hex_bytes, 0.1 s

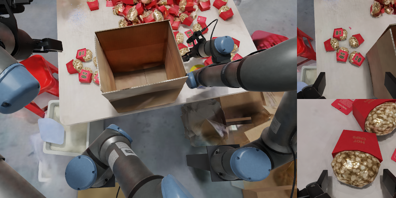R 204 854 575, -37 83 42, 75 0 66, 82. L -325 444 317, -2 87 49, 100 -1 7, 87. Camera 879, -1 94 33, 100 1 0

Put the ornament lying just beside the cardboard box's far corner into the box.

800800800800800800665800800800800800800019
